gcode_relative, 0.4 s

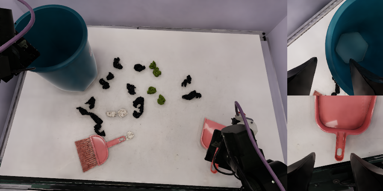R 180 -253 119, 39 -10 -91, -26 -96 -1, 64. L 405 369 298, 54 55 -63, 75 -65 7, 60. Camera 147 2 763, 34 1 -94, 4 -100 1

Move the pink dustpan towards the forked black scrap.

T1 G91 G1 X-8.0 Y-4.2 Z-4.9 A0.0 B0.3 C-0.8 S65.1
T2 G91 G1 X0.0 Y0.0 Z0.0 A0.0 B0.0 C0.0 S59.6
